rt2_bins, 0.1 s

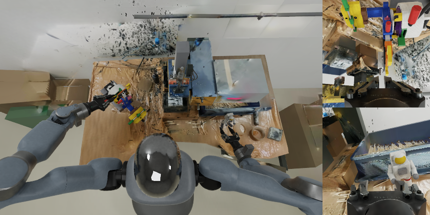R 283 -420 111, 86 21 -46, 12 -97 -23, 61. L 409 250 362, 61 -61 -51, 73 68 5, 12. Camera -16 -15 1283, 36 1 -93, -1 -100 -1

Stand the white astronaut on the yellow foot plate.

0 128 125 127 125 128 129 102 128 128 128 128 128 128 225
